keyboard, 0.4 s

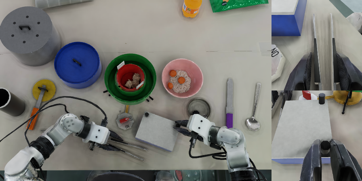R 129 869 150, -82 48 32, 36 -1 93, 12. L -57 912 98, 83 46 -31, -35 0 -94, 28. Camera 923, 0 96 29, 100 0 0

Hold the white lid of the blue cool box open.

R> a4 r20 s7 i15 l5 x12 L> x2
